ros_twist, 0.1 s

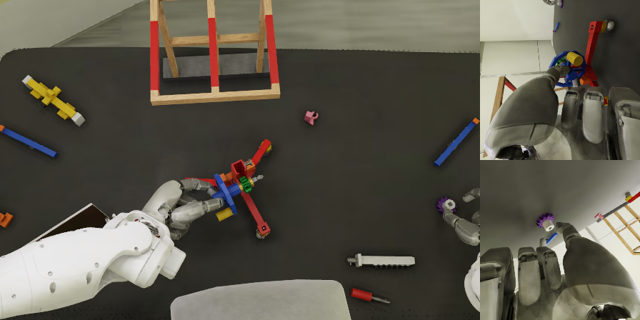R 409 -407 42, 44 27 -86, -54 84 -1, 37, tips -51 -67 199, -48 -113 199, -28 -73 100, -8 -77 94, 10 -85 84. L 394 82 126, 16 -88 -45, 54 46 -71, 15, tips -45 82 191, -47 108 191, -28 77 99, -7 79 94, 11 85 83. Camera 170 35 1015, 32 1 -95, 2 -100 0

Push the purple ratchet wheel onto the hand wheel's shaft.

right_twist: {linear: {x: 0.013, y: 0.002, z: -0.018}, angular: {x: 0.00, y: 0.00, z: 0.00}}
right_gripper: {position: 0.036}
right_thumb: {thumb_x: 0.000, thumb_y: 0.000, thumb_z: 0.000}
right_index: {index_x: 0.000, index_y: 0.000, index_z: 0.000}
right_middle: {middle_x: 0.000, middle_y: 0.000, middle_z: 0.000}
right_ring: {ring_x: 0.000, ring_y: 0.000, ring_z: 0.000}
right_little: {little_x: 0.000, little_y: 0.000, little_z: 0.000}
left_twist: {linear: {x: 0.000, y: 0.000, z: 0.000}, angular: {x: 0.00, y: 0.00, z: 0.00}}
left_gripper: {position: 0.000}
left_thumb: {thumb_x: 0.000, thumb_y: 0.000, thumb_z: 0.000}
left_index: {index_x: 0.000, index_y: 0.000, index_z: 0.000}
left_middle: {middle_x: 0.000, middle_y: 0.000, middle_z: 0.000}
left_ring: {ring_x: 0.000, ring_y: 0.000, ring_z: 0.000}
left_little: {little_x: 0.000, little_y: 0.000, little_z: 0.000}
